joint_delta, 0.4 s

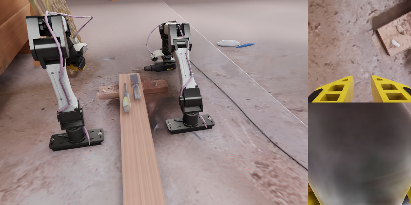R joints -3 147 132 -62 2 -96, 547 -262 38, 23 -4 -97, 97 7 22, 85. L joints 4 83 69 -58 10 27, 315 222 168, 32 -16 -93, -43 -90 1, 20. Camera -666 57 632, 80 -16 -58, -20 -98 0

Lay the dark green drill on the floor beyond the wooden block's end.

R495456398557481492509 L500500500500500500501
